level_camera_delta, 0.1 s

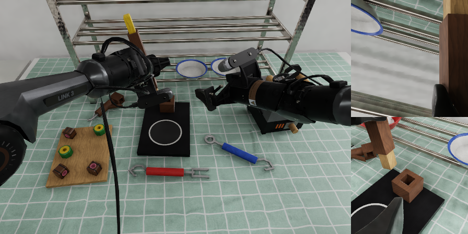R 99 354 449, -54 42 73, 81 0 59, 100. L -84 352 521, 0 55 83, -97 21 -14, 26. Camera 528, 0 72 69, 100 1 0

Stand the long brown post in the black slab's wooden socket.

R500500500500500500500 L526500504503510515474
